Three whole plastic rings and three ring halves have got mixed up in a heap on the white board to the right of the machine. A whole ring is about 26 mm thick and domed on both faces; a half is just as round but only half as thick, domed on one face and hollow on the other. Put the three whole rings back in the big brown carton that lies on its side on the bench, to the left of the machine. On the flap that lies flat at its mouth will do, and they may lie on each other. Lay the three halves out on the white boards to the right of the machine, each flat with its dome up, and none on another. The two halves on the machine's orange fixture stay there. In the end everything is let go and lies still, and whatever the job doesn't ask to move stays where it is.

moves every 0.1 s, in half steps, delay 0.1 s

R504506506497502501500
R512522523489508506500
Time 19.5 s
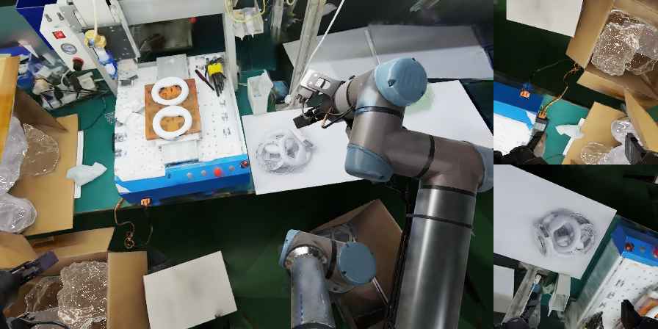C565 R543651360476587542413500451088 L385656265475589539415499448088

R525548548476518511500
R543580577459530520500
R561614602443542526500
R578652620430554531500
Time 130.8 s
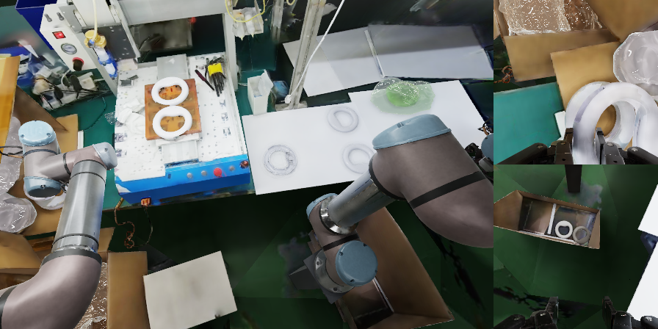C565 R689716344501600500448500585052 L334726340463593493407464509027

hold
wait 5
L498510499
L494520498502500501490
L489532495504500500490
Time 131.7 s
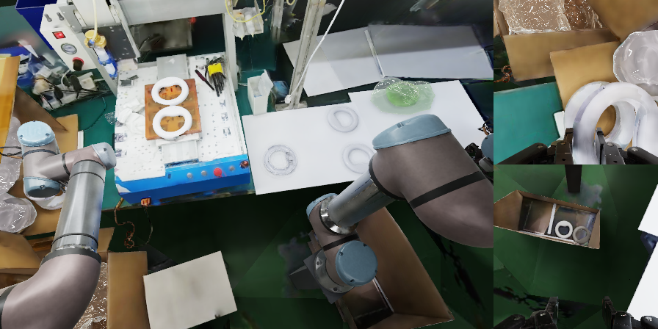C565 R689716344501600500448500585052 L334727341464593493407464509027

L486540492506502500490
L485544489507502499490
L487546490507502499490
L491536492
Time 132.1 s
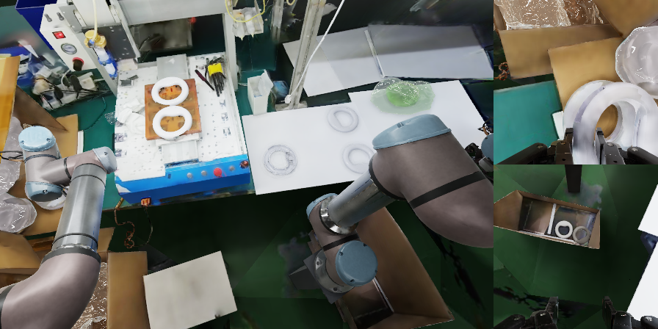C565 R689716344501600500448500585052 L332731340464593495407464509027

L494532493
L496526494
L498520495
L498516495
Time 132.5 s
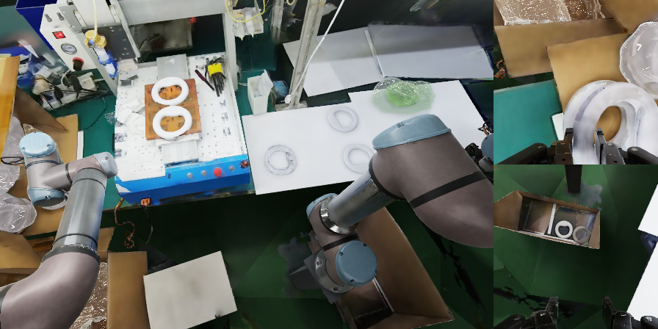C565 R689716344501600500448500585052 L331734340464593497407464508027

L500510496500500500519
L499508497500500500519
L499506497500500500519
L499504497498500499519
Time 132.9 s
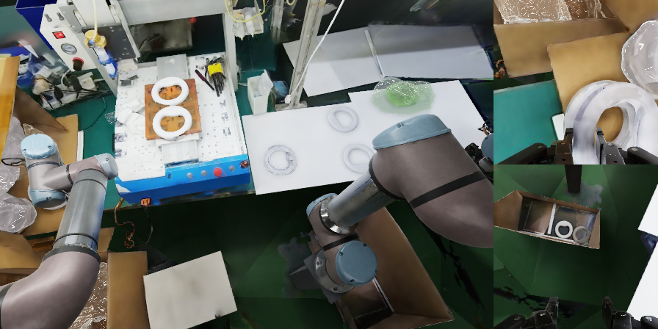C565 R689716344501600500448500585052 L331736340464593498407464508027

L502494496498498499519
L505482498
L507470499
L510458502
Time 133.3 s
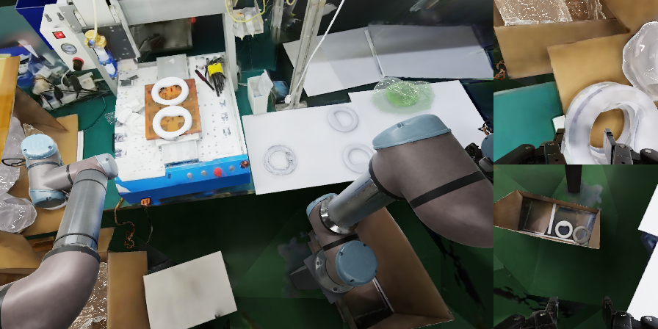C565 R689716344501600500448500585052 L331736339464593497407465508046

L511450505
L511448505
L511446505
L511446505
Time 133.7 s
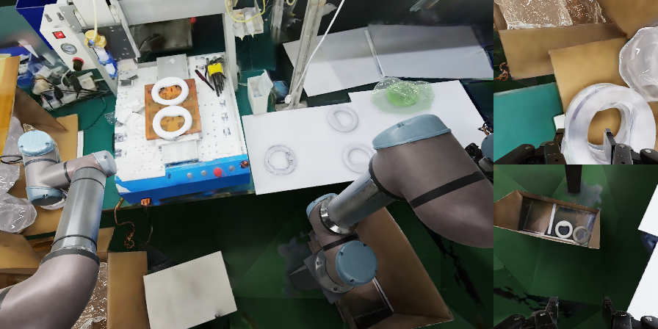C565 R689716344501600500448500585052 L332732339465593496407465508046

L509456504
L507468503
L505478504
L503484503
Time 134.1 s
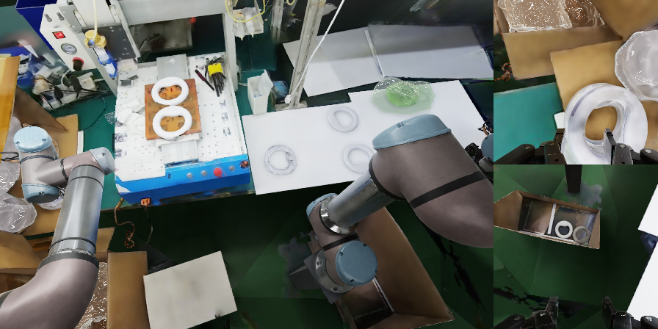C565 R689716344501600500448500585052 L333727339465593496407465508046

L501488503
L501490503
L501490503
L501494503
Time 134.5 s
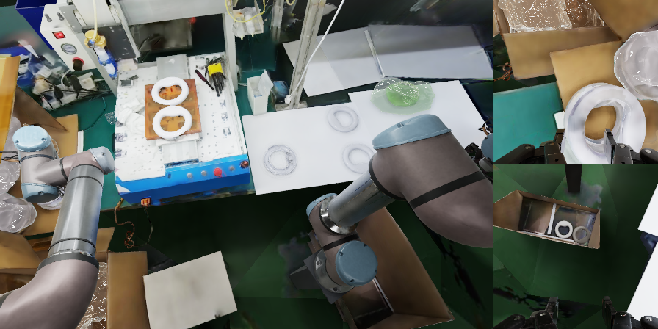C565 R689716344501600500448500585052 L334726339464593496407465508046

L499496502
hold
hold
hold
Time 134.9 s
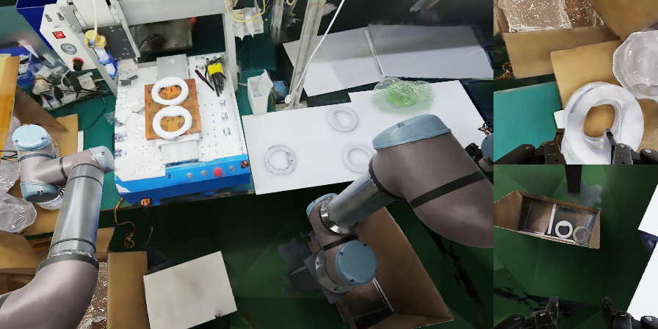C565 R689716344501600500448500585052 L334725340464593497407464508046

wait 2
R494500508500496500500
R474506535500486500500
R445514573500466500500
R405524616500444500500
R360536658500422500500
R310546689500400500500
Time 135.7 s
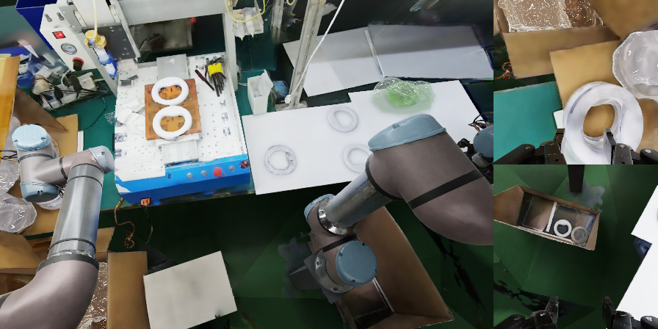C565 R683717352501600500438500579052 L334725340464593497407464508046

R338538653500416500500
R299544663500404500500
R259548665500390500500
R300540630500410500500
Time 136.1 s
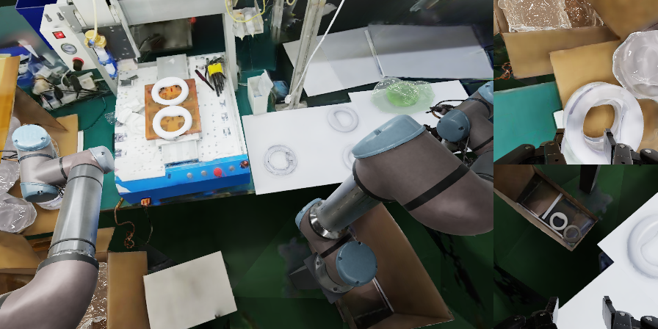C565 R662722372501600500413500550052 L333725340464593497407465508046

R252546634498394499500
R311534592498420499500
R260542594498402499500
R214548586498386499500
